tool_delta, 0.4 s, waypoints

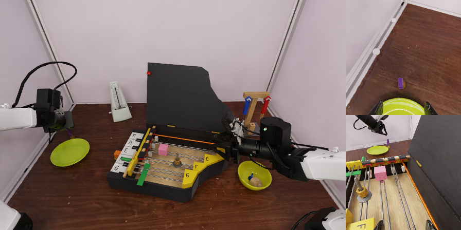R 137 460 431, -86 26 45, 47 1 88, 45. L -467 512 592, -27 69 67, 93 0 37, 47. Camera 630, 0 62 78, 100 1 0

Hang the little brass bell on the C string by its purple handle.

R500500500500500500501 L492496512502497499501
